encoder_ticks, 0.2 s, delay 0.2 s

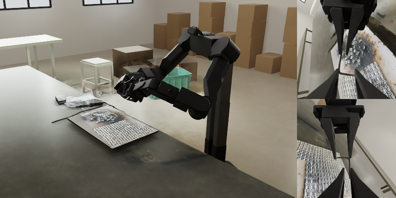R joints -38 20 33 -75 19 42 -33, 522 -19 189, 27 96 -3, 70 -17 70, 10. L joints 43 -24 -36 89 -7 -57 -11, 518 32 190, 43 -75 -50, -71 6 -71, 28. Camera 991 1683 803, -32 -88 -34, -94 34 0
1616,2280,2425,1196,2262,2527,1670,10,2536,1777,1644,3060,1963,1404,1927,28

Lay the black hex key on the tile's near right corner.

1616,2280,2425,1196,2263,2527,1670,0,2536,1777,1644,3060,1963,1403,1927,46
